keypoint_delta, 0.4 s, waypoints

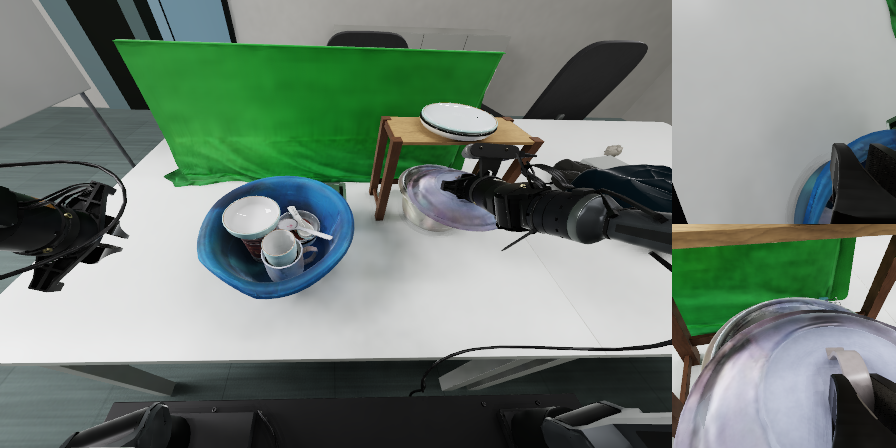R 321 324 448, 16 45 88, 99 -3 -17, 15. L -349 292 229, -21 83 51, 24 -46 85, 15. Camera 527, 2 73 68, 100 -3 0

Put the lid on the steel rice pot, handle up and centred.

R501488513507493502478494508 L500500500499502497502498504
